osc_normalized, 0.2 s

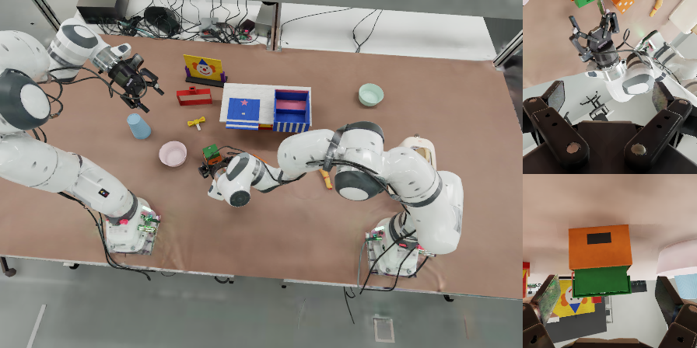R 248 227 65, 67 44 -60, -50 86 7, 85. L 336 413 317, -41 -75 -52, 46 -67 59, 85. Camera -292 -4 1190, 40 2 -92, 8 -100 2

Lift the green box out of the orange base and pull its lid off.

[0.027, -0.093, 0.099, 0.125, 0.134, -0.103, -0.99, -0.002, -0.024, -0.037, 0.100, -0.149, -0.082, -1.00]
